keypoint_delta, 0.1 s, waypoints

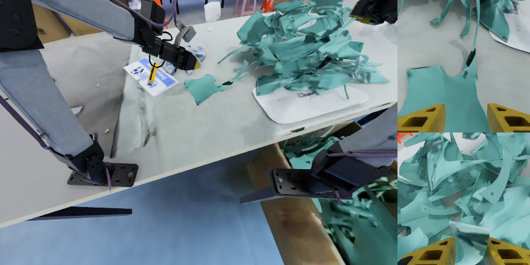R 535 179 573, -7 54 84, 94 31 -12, 22. L -20 291 492, 84 51 19, 39 -30 -87, 33. Camera 415, -2 85 52, 100 2 0

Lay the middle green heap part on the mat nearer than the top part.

R455459473527505499485490503 L464479482495511515483508520
